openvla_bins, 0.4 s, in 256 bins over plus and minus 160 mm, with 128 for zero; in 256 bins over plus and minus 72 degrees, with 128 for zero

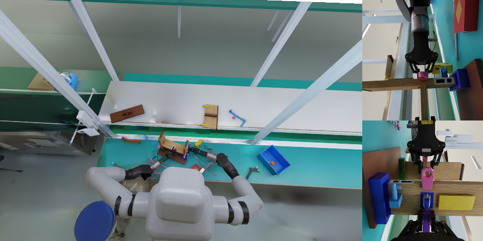R 64 213 1139, -94 -31 16, 1 -48 -88, 12. L -50 231 1128, 78 -54 31, -1 48 88, 20. Camera 1196, 2 -49 -87

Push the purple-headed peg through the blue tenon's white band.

127 131 126 128 128 128 0 128 128 128 128 128 128 73
